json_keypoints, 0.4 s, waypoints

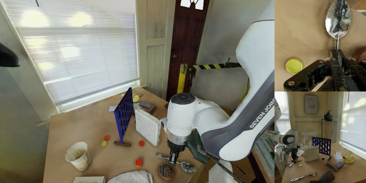R 461 134 18, -2 0 -100, 3 100 0, 8. Camera 468 434 537, 42 -77 -47, -89 -45 -6
{"arm": {"points": [464.1, 133.7, 138.1, 460.7, 119.5, 18.1, 461.7, 147.9, 18.1]}}

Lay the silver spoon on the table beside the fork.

{"arm": {"points": [471.5, 147.9, 193.5, 467.6, 137.7, 73.6, 468.3, 158.0, 73.6]}}
